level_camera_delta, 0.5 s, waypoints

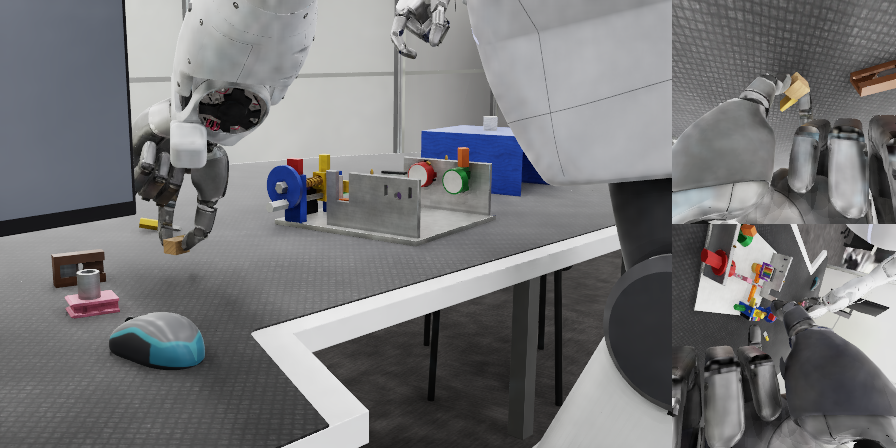R 149 -18 1418, 9 76 -65, 73 -49 -48, 29, tips -52 -78 196, -50 -116 196, -28 -79 94, -8 -80 88, 11 -86 81. L -183 208 919, -10 98 -14, -83 -1 56, 17, tips -46 86 188, -46 113 190, -26 85 90, -5 87 85, 13 92 75. Camera 251, 0 20 98, 100 0 0

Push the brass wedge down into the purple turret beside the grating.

R500499500500500500502t500500500m500500500 L500470500500500500489t500499500i500500500
